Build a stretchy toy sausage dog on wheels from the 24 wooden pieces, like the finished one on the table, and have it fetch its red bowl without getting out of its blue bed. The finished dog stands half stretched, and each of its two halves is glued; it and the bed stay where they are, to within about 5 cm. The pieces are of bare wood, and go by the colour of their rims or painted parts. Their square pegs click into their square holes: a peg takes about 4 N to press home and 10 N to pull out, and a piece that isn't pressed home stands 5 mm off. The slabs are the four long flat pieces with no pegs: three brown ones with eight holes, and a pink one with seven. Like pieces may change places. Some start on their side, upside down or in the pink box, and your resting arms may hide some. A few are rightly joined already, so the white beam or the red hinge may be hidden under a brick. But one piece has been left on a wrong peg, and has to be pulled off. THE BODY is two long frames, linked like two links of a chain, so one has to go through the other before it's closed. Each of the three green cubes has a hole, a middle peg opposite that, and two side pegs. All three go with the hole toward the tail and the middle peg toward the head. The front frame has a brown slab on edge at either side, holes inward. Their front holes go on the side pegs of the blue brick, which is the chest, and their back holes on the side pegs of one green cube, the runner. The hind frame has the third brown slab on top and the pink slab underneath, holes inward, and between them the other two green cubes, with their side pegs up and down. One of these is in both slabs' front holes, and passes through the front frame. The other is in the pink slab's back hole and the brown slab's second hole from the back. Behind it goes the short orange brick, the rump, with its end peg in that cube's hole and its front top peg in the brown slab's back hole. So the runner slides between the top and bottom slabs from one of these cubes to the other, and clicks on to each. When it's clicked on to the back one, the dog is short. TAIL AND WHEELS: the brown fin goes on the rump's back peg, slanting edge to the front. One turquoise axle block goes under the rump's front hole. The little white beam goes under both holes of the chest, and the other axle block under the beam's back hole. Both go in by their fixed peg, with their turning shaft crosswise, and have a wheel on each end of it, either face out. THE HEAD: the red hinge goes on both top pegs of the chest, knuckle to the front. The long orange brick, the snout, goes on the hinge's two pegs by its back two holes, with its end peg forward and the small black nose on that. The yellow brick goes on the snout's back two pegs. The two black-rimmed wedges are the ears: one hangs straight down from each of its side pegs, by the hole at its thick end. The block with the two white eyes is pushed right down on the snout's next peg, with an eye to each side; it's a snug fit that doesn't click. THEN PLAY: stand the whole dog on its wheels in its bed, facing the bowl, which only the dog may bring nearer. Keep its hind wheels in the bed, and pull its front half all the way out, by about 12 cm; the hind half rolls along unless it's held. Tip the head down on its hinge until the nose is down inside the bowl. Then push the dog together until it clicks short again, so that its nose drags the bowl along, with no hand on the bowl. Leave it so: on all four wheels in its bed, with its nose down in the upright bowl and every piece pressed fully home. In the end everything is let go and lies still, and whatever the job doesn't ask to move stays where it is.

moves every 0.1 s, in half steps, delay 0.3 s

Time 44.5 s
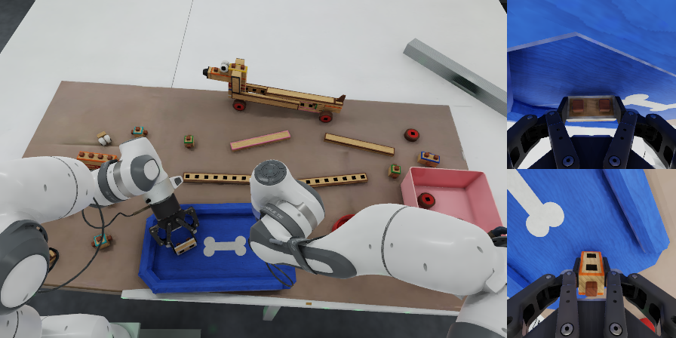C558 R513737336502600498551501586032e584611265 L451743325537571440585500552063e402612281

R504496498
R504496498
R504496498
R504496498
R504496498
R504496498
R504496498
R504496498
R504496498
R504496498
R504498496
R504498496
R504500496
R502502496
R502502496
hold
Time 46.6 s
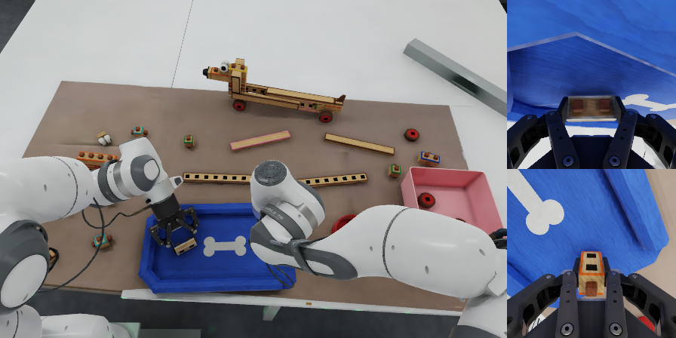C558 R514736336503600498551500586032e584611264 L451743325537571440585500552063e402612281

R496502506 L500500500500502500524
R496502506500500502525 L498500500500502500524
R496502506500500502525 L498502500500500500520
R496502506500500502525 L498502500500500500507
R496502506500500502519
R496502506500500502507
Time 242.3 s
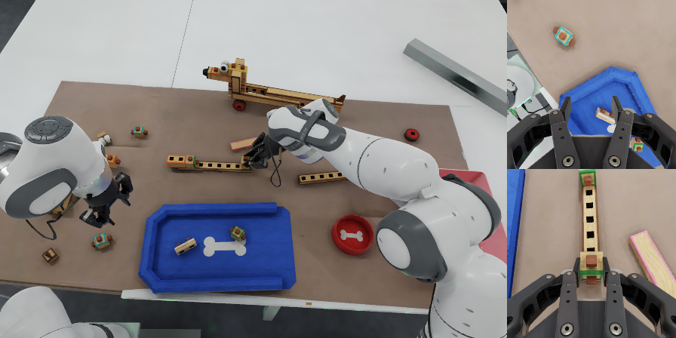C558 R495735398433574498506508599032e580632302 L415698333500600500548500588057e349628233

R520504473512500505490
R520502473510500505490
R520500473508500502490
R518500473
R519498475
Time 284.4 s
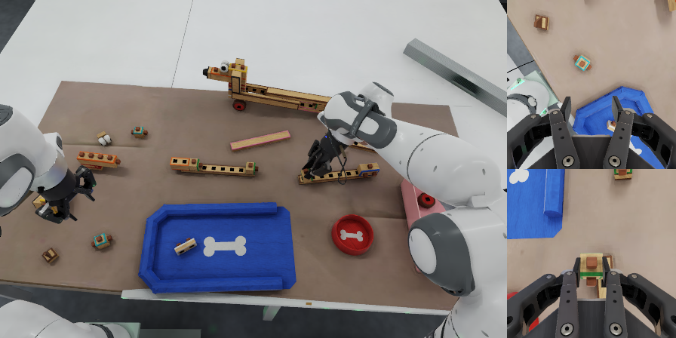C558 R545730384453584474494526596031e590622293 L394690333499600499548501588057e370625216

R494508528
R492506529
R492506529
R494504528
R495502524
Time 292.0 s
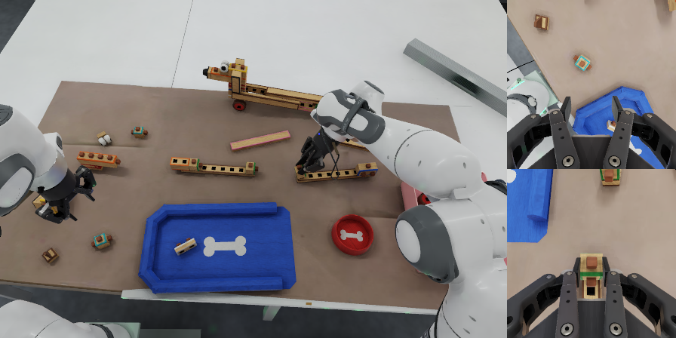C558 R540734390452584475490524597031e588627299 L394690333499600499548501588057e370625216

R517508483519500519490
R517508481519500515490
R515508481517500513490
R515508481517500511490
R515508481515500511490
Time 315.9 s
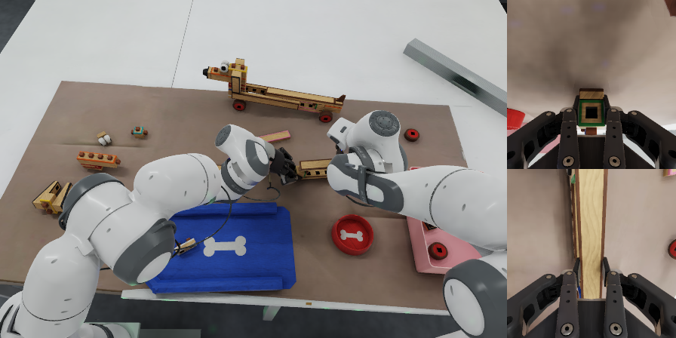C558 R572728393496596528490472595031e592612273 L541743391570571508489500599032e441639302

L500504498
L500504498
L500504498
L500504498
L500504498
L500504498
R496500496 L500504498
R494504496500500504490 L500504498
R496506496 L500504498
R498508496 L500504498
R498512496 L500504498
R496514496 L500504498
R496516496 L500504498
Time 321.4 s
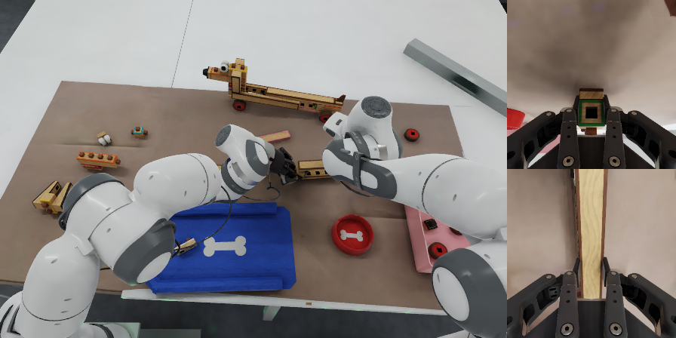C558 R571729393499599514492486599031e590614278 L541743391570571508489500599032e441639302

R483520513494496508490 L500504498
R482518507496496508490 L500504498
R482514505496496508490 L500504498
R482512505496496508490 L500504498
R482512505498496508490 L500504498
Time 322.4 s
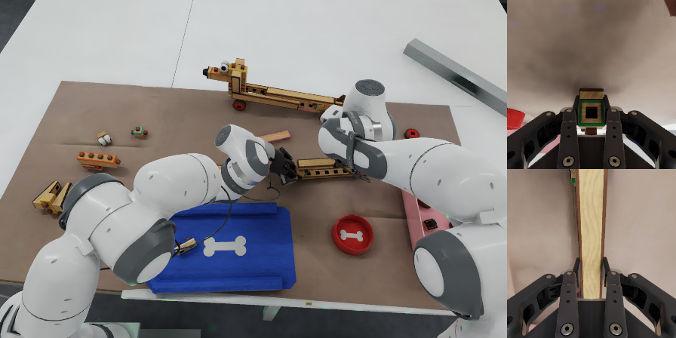C558 R570730395499600501492499600031e588618285 L541743391570571508489500599032e441639302

R496510502 L500504498
R496510502 L500504498
R496510502 L500504498
R496510502 L500504498
R498502502 L500504498
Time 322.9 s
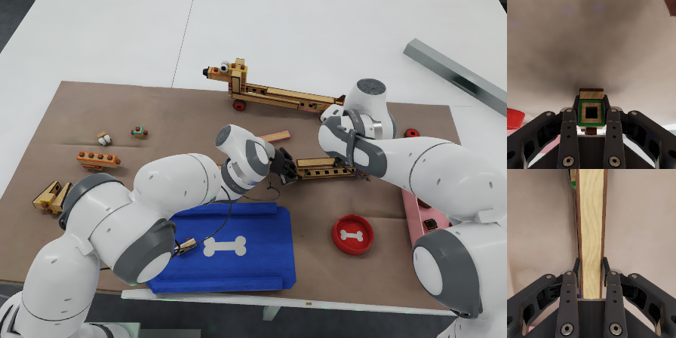C558 R570730395497600500491500600031e588618286 L541743391570571508489500599032e441639302

R500492500502500498490 L500504498
R500486500 L500504498
R502480500 L500504498
R502482500 L500504498
R502484498 L500504498
R502486496 L500504498
R504488494 L500504498
R504488494 L500504498
R504488494 L500504498
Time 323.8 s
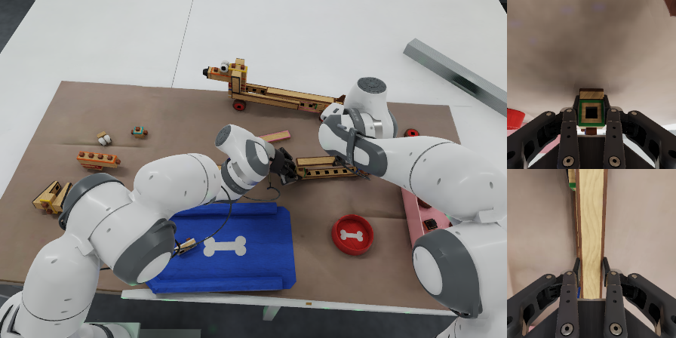C558 R569729396497600501491499600031e588618286 L541743391570571508489500599032e441639302

R504490494 L500504498
R504490494 L500504498
R506492494 L500504498
R506494494 L500504498
R506496494 L500504498
R506498494 L500504498
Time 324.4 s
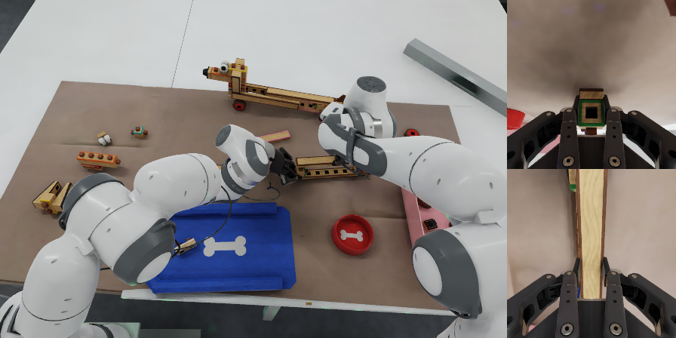C558 R569728396497600501491499600031e588618285 L541743391570571508489500599032e441639302

R504502494 L500504498
R502504494 L500504498
R500504496 L500504498
L500504498
L500504498
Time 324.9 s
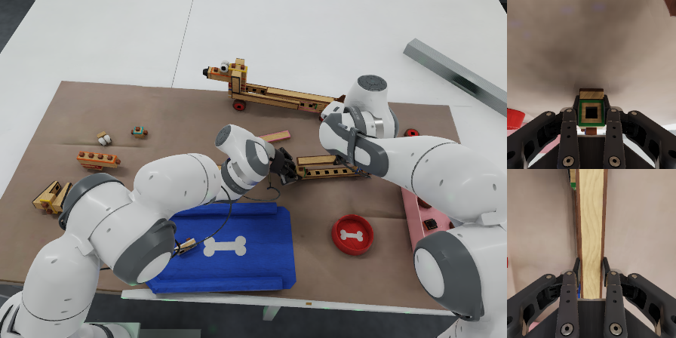C558 R570727396498600501491499600031e588617285 L541743391570571508489500599032e441639302

L500504498
L500504498
R502502498514500501490 L500504498
R504504494524500503490 L500504498
R505504486528500504490 L500504498
R506502474532500506490 L500504498
R506498472534500506490 L500504498
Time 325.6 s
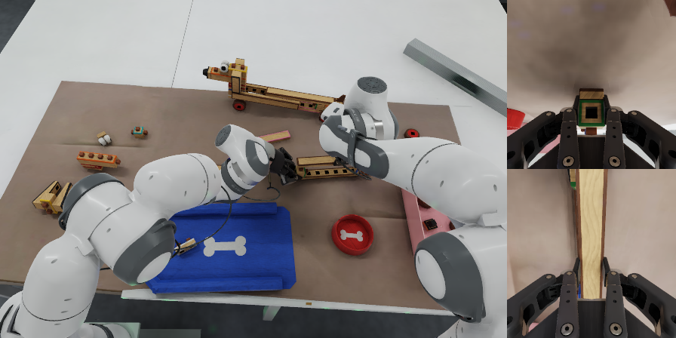C558 R570727396498600502492498600031e588617284 L541743391570571508489500599032e441639302

R508498471532502504490 L500504498
R507498476522502503490 L500504498
R505496484512502501490 L500504498
R506494496 L500504498
R506494504 L500504498
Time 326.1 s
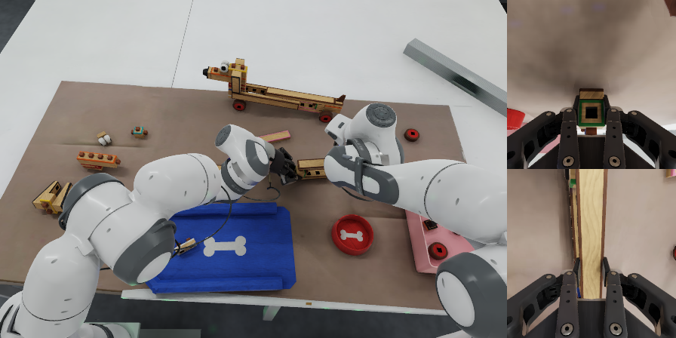C558 R570729394496597523492477597031e591613276 L541743391570571508489500599032e441639302

R506496508 L500504498
R506498508 L500504498
R504498508 L500504498
R502498506 L500504498
R500500504 L500504498
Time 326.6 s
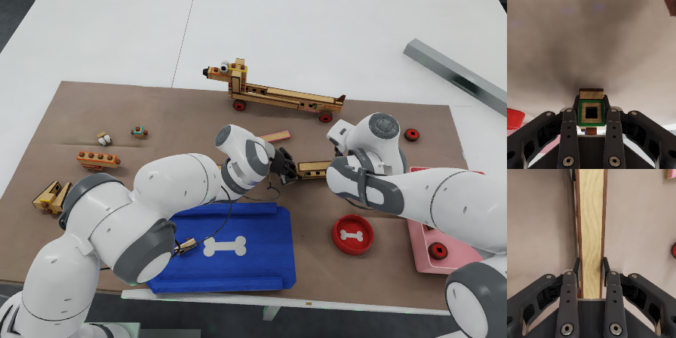C558 R571728392495596528492472596031e593611272 L541743391570571508489500599032e441639302

L500504498
L500504498
L500504498
L500504498
L500504498
L500504498
L500504498
L500504498
L500504498
L500504498
L500504498
L500504498
R500508502498498502490 L500504498
R500514502 L500504498
R500516502 L500504498
R500518502 L500504498
R500518502 L500504498
R498518502 L500504498
R498518502 L500504498
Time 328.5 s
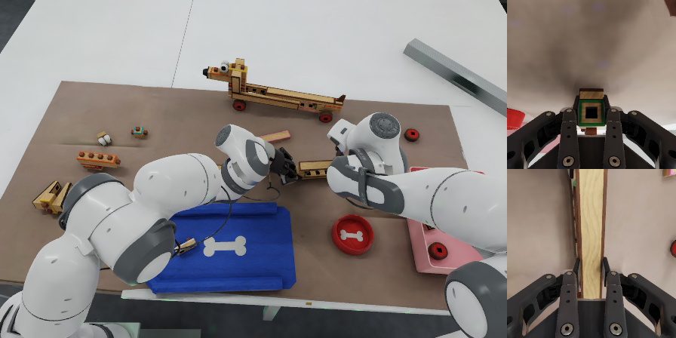C558 R571728392495596528493472596031e593611272 L541743391570571508489500599032e441639302

R498518502 L500504498
R498520502 L500504498
R498518502 L500504498
R498518502 L500504498
R498518502 L500504498
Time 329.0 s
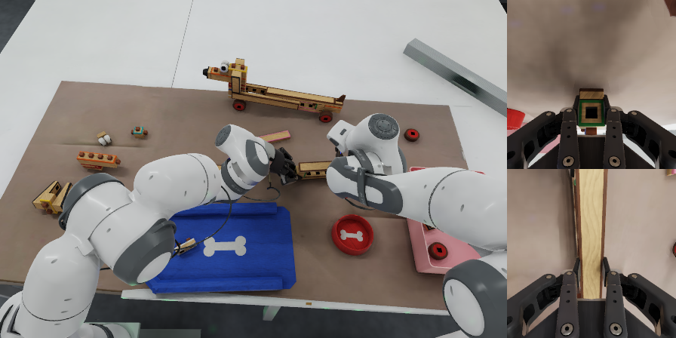C558 R571729392496596528493472596031e592612273 L541743391570571508489500599032e441639302

R498518500 L500504498
R498518500 L500504498
R498518500 L500504498
R500518500 L500504498
R500518500 L500504498
R500518500 L500504498
R500518500 L500504498
R500512500 L500504498
R500506500 L500504498
R498506500 L500504498
R498506498 L500504498
R496506498 L500504498
R496506498 L500504498
R494506498 L500504498
R494506498 L500504498
R492506498 L500504498
R492506498 L500504498
R490506499 L500504498
R490506499 L500504498
R488506499 L500504498
R488506499 L500504498
R486506499 L500504498
R486506499 L500504498
R484506499 L500504498
R484506499 L500504498
R484506499 L500504498
R484506499 L500504498
R484506499 L500504498
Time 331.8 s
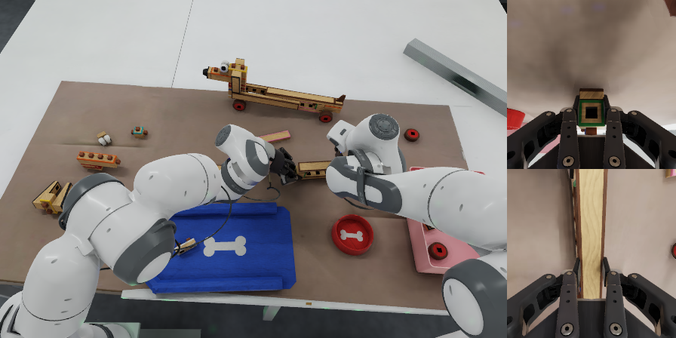C558 R571730392495596528492472596031e592612273 L541743391570571508489500599032e441639302

R484506499 L500504498
R484506499 L500504498
R486506499 L500504498
R486502501 L500504498
R484500501 L500504498
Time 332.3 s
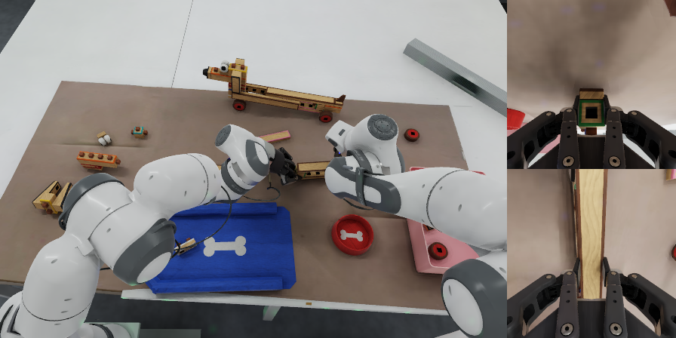C558 R570730392495596528492472596031e592612273 L541743391570571508489500599032e441639302

R484502499 L500504498
R482502499 L500504498
R482502499 L500504498
R480502499 L500504498
R480500499 L500504498
R478500499 L500504498
R478502499 L500504498
R476502499 L500504498
R476500503 L500504498
R475500509 L500504498
R479500517 L500504498
R483500525 L500504498
R483502525 L500504498
R489502521 L500504498
R495502520 L502504496
R495502518488502503490 L502504494
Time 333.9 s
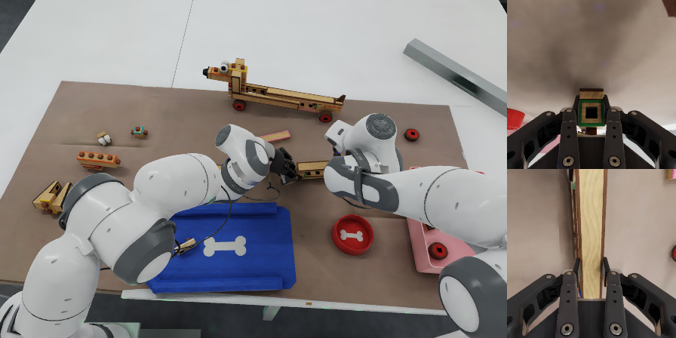C558 R570730393495596528492472596031e592612274 L541743391570571508489500599032e441639302

R495504518478502501490 L502504494
R495504520468502500490 L502504494
R495504520466502500490 L502504494
R493504520464502500490 L502504494
R493502520464502500490 L502504494
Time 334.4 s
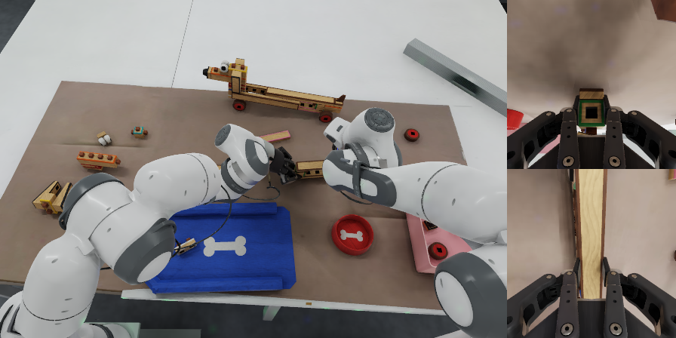C558 R570730394495597524491475597031e591613276 L541743392570571508489500599032e441639303

R495502518474502502490 L502504494
R497500514486502503490 L502504492
R497498514494502504490 L502504492
R497498514 L502504492
R497498514 L502504492
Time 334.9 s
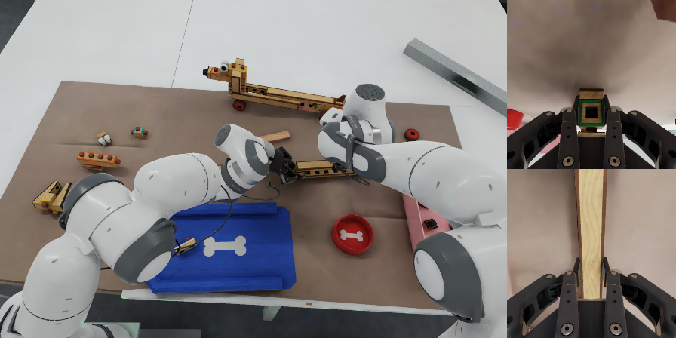C558 R570731394498600502491498600031e588617284 L541743392570571508489500599032e441639303

R497498514 L502504492
R497498514 L502504492
R497498514 L502504492
R497498514 L502504492
R497498514 L502504492
R498504508498502504490 L502504492
R498510502494500504490 L502504492
R500516496492500504490 L502504492
R502520492490500503490 L502504492
R503526488490500503490 L502504492
R503532484488500501490 L502504492
R505538480486500501490 L502504492
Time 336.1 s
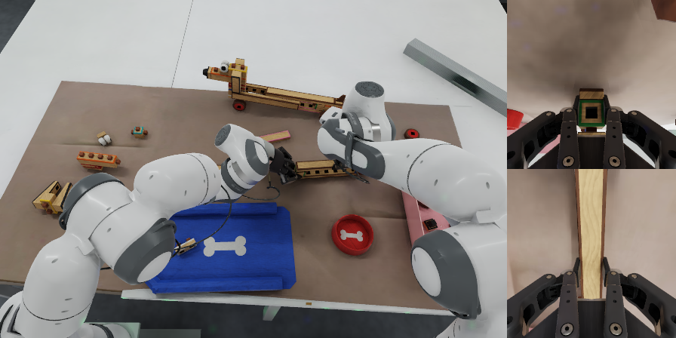C558 R570731394498600500491500600031e587618285 L541743392570571508489500599032e441639303

R505536480486500501490 L502504492
R505540478488500501490 L502504492
R504542474488500501490 L502504492
R506548472488500501490 L502504492
R506548472488500501490 L502504492
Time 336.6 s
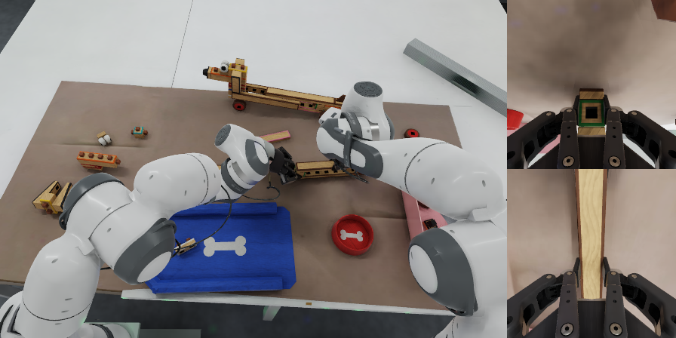C558 R570733394498600498491502600031e587618286 L541743392570571508489500599032e441639303

R506552470490500501490 L502504492
R506556466492500500490 L502504492
R508560463492500500490 L502504492
R508564461492500500490 L502504492
R508564461492500500490 L502504492
R508562461492500500490 L502504492
R508562463492500500490 L502504492
R508562463492500500490 L502504492
R508562463492500500490 L502504492
R508562463492500500490 L502504492
R508562463492500500490 L502504492
R508562463492500500490 L502504492
R505538478496500500490 L502502496
R500512494500500500490 L500502498
R498502500 L500500500
L500500500500500500518
L500500500500500500518
L500500500500500500518
L500500500500500500513
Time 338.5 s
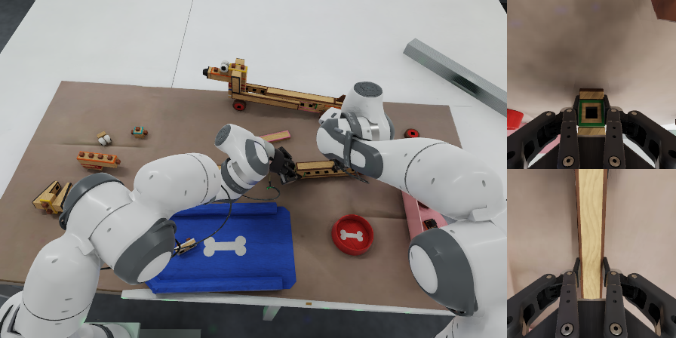C558 R570733394498600498491502600031e587618286 L541743392570571508489500599032e441639303

L502490502
L502484502
L502486500
L500488500
L498490498
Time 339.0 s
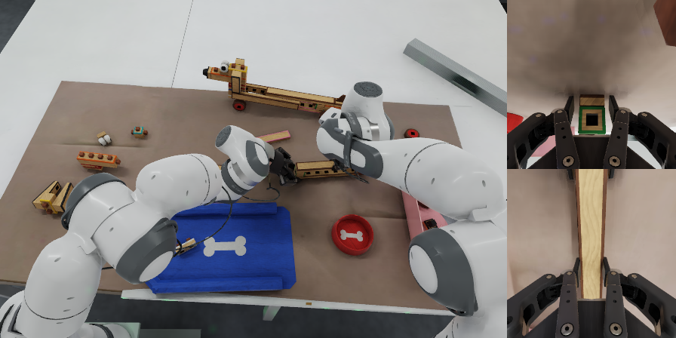C558 R570733394498600498491502600031e587618286 L540745392569572508489500599050e441640303

L498492498
L498494496
L484468495
L470444494
L455422485496502508534
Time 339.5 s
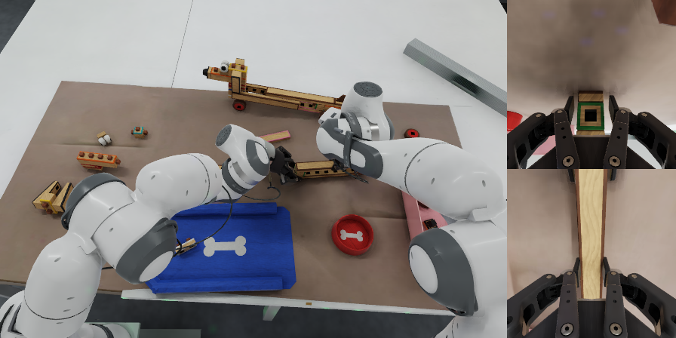C558 R569733394498600498491502600031e587618286 L541744392570571508489500599050e441640303

L442412473493504518534
L436410462487504525534
L448436463489500519521
R490476501 L443430449488502527509
R480450499 L434422438484504537500
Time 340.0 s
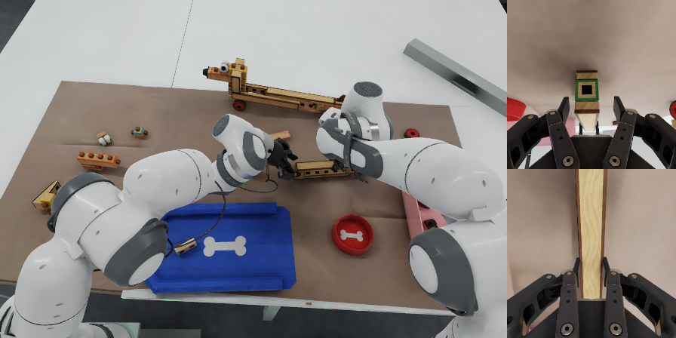C558 R569733394498600498491502600031e587618286 L539735393569572508490498600062e439635301

R466416498508502500490 L426404428483504547500
R459384492516502501490 L420382425483504549500
R467382476524504501490 L426388432484502543500
R477392457530504500490 L435402442486502539500
R487410445532504500490 L441420453488502537500
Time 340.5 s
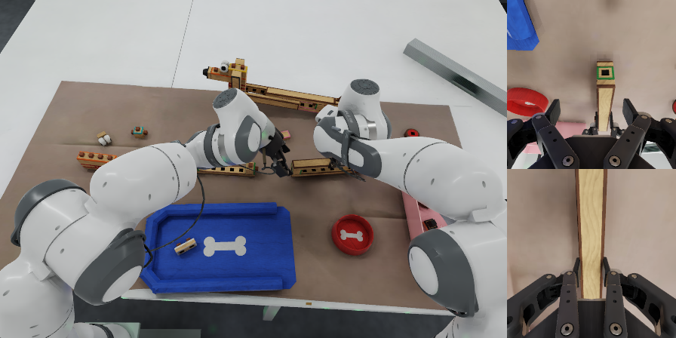C558 R565729396497600500491499600031e587618285 L529716385551586500495503600084e432625292

R499440442524502501490 L460454470492500529500
R502454432524502501490 L462454474492500529500
R504460428528502500490 L460450472492500531500
R499460422532504500490 L454436467490500535500
R500464428524502501490 L465446478494498526500
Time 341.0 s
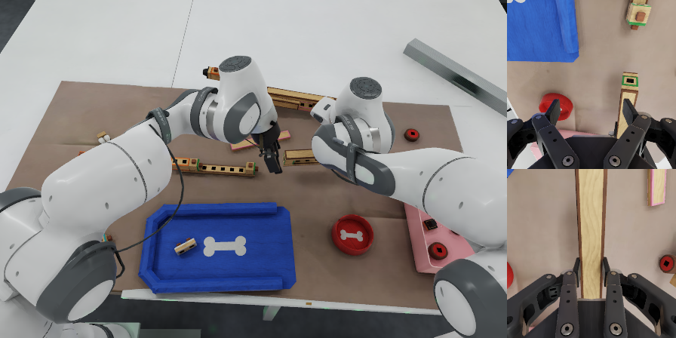C558 R558716394496599515492484598031e590613275 L519699375533594492498509600084e425619285

R493464418528502502490 L462442474494500528500
R489464414532502502490 L456442470494500534500
R487468419532502502490 L456446468494502536500
R473468411538502504490 L470490474496500530500
R463464412542502504490 L483540481497498524500
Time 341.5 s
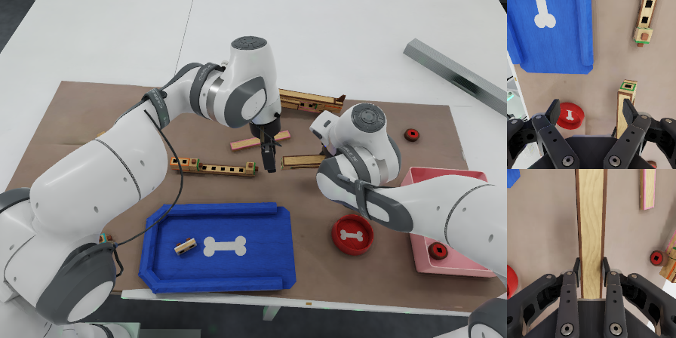C558 R556712386496594533493467594031e595609261 L512688368517598485500515599084e426619285

R476468431534504504490 L489558491499496516500
R468468438534504504490 L492552496499496512500
R461464452538504502490 L492532502500496508500
R468464464536504500490 L492516504502496506500
R458464464536504500490 L494510504502496506500
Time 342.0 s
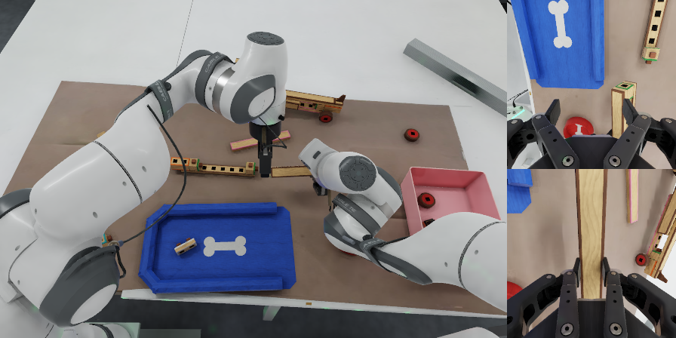C558 R546710375494585552495447585031e598607249 L508686363503598482500518598084e427620285

R454460467540506500490 L494508504504496506500
R462458474538506500490 L494508504502496504500
R457452478542506500490 L498508502
R449444483546506499490 L498506502
R459442492544508497490 L498504502
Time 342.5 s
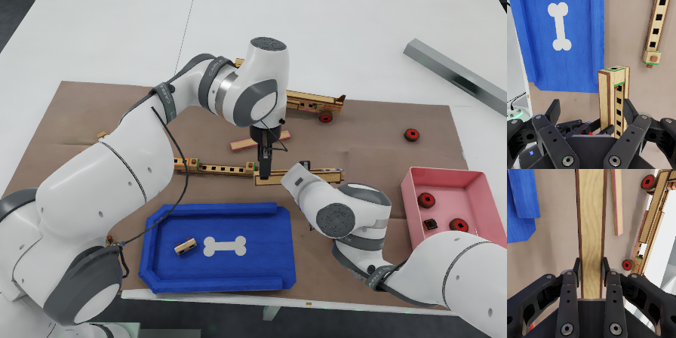C558 R533709367493573568496432573031e592608243 L507688363501598482499518598084e428620285

R452438493546508497490
R446436493550508499490
R456438497546506499490
R448438493548504499490
R448442493546504499490
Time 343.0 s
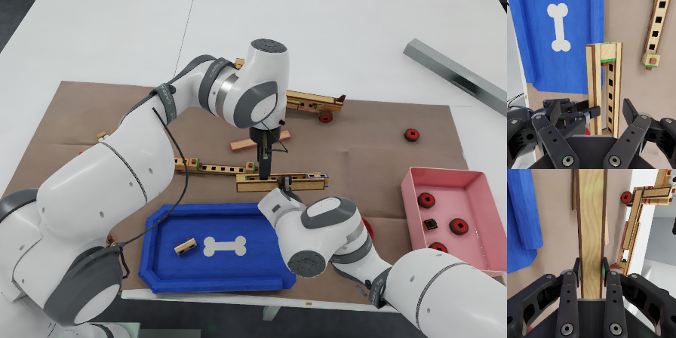C558 R520708362494559581498419559031e586609239 L507689363501598482498518598084e428620285

R446444495544504501490
R456454501532502502490
R460462504528500502490
R469464512524502503490
R471466512524502503490
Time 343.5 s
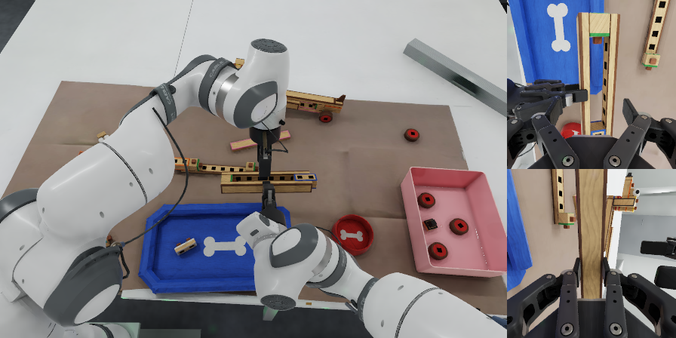C558 R510703357496538592499408538031e583610237 L507689363501598482498518598084e428620285

R471468510522502501490
R472468508520500501490
R477468509520500501490
R478468509520500501490
R480468509520500501490
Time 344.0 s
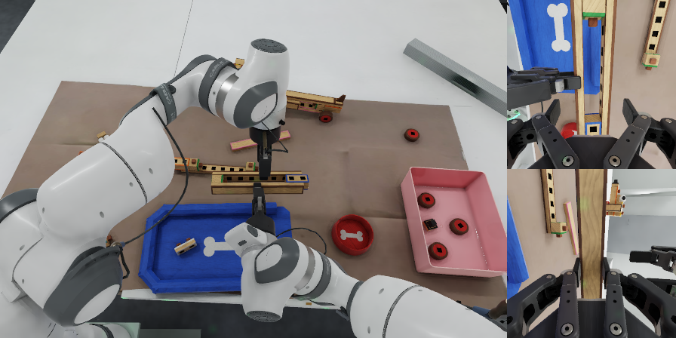C558 R504701356497529596499404529031e582609241 L507689363501598482498518598084e428620285

R480468509518500503490
R487470511514500503490
R491470513512500501490
R497470514512500501490
R499468512514500501490
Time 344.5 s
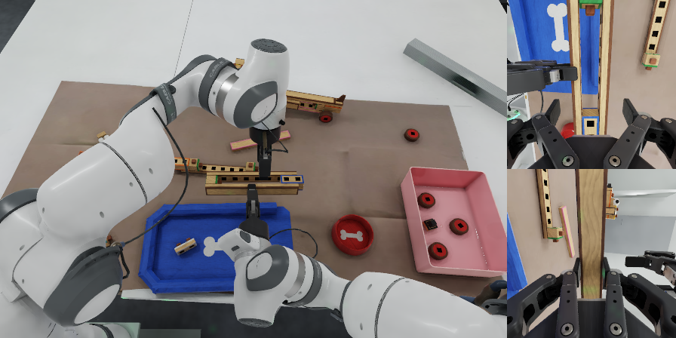C558 R500701355497524597499403524031e581609246 L507689363501598482498518598084e428620285

R499468512514500499490
R499468512512500501490
R499476510510500501490
R500484506
R502492504
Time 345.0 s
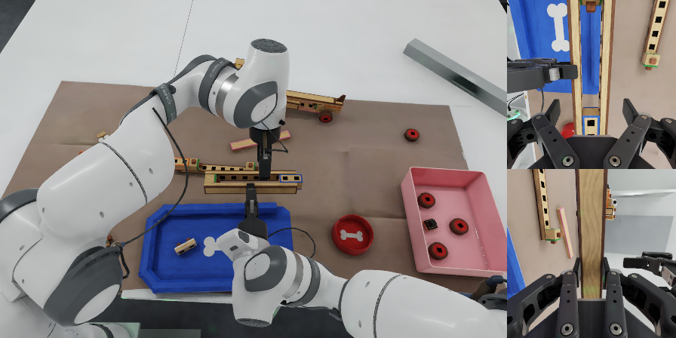C558 R500699355497522597500402522031e581609247 L507689363501598482498518598084e428620285

R502498502
hold
hold
hold
hold
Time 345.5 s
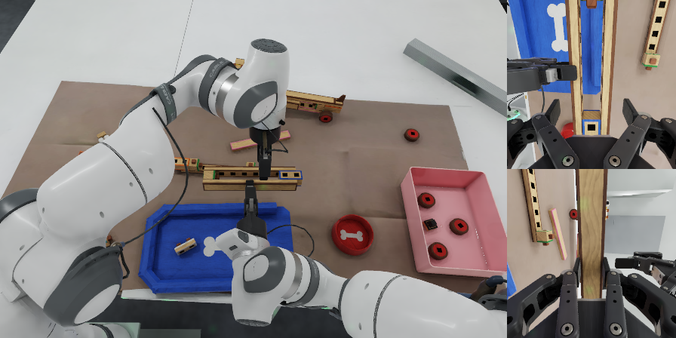C558 R499697356497518598500402518031e581609247 L507689363501598482498518598084e428620285

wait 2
L500522496
L500540494
L497552490
L497544488
L495538484
L495530484
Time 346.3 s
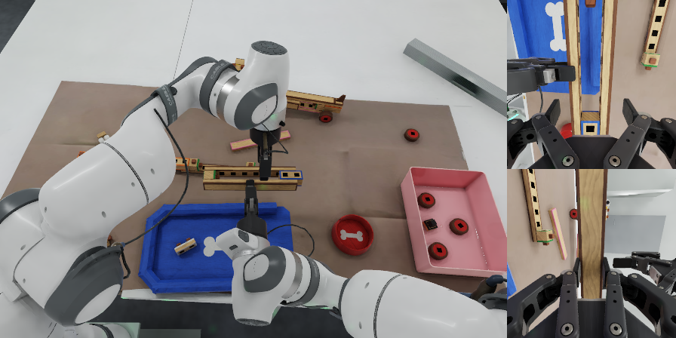C558 R500697356497519598501402519031e581609247 L507691363501598483497517598084e428620285

L495528484
L495526484
L493520484
L495518484
L495516484
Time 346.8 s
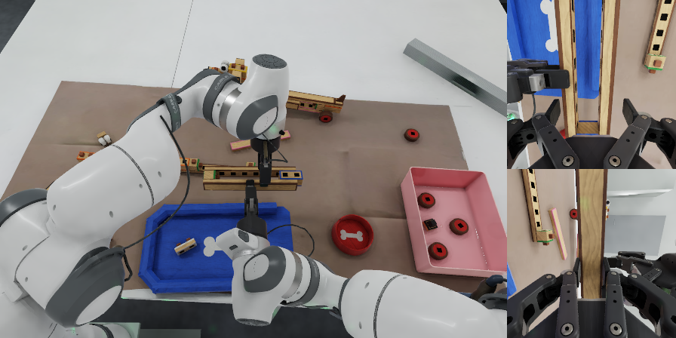C558 R500697356497519598501402519031e581609247 L507698363500598482497518598084e429621285

L495518484
L495514484
L495510484
L495504486
L495502486
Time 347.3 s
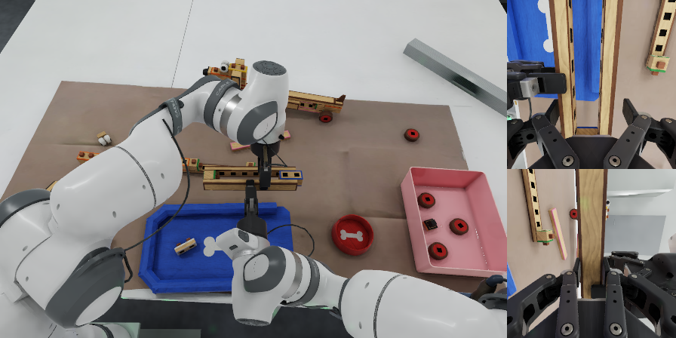C558 R500697356497519598501402519031e581609247 L507702362500598483497517598084e429621284

L495500486
L495500486500502500494
L495498486498502500494
L493496488500502500494
L494494492
L494494496
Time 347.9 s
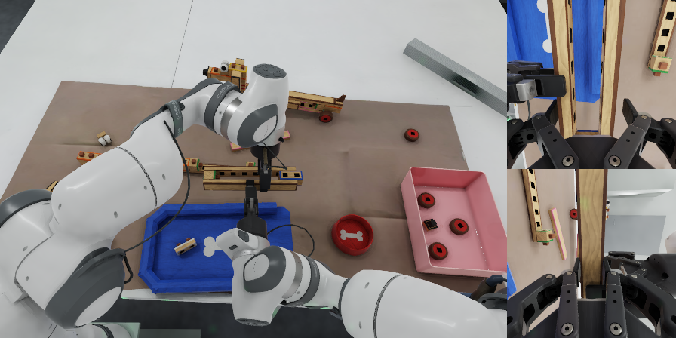C558 R500697356497519598501402519031e581609247 L507703362500598482497518598084e429621284

L494496500
L498500502
L500502504
L502504504
L502504504
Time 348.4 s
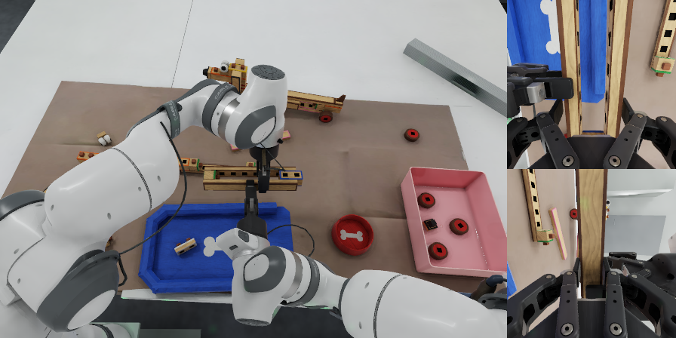C558 R500697356497519598501402519031e581609247 L507702360500598482498518598077e427619283

L502502504500500500460
L502502504500500500460
L502502504500500500460
L502502500498500500460
L502502500498500500460
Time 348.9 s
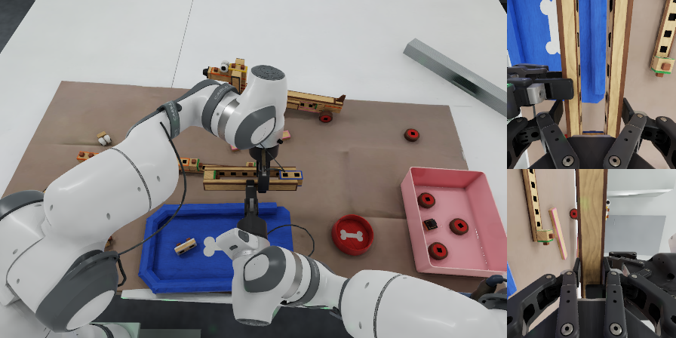C558 R500697356497519598500402519031e581609247 L506702360500599483498517598071e427619283

L502502500498500500460
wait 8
R502496502
R502496502
R500496502
hold
